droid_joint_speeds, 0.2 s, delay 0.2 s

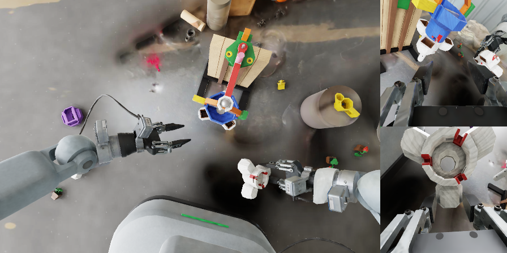R joints -59 22 -11 106 2 20 -51, 243 -146 238, -9 71 -70, 88 38 27, 40. L joints 73 -14 14 -110 -73 -8 29, 302 124 305, 40 -85 -35, -65 -53 55, 56. Camera 289 69 967, 5 7 -100, 23 -97 -5

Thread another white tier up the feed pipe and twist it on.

[-0.29, 0.13, 0.00, 0.03, 0.31, 0.01, 0.44, 1.00, 0.48, 0.07, -0.11, -0.13, -0.56, -0.13, 0.09, 0.45]
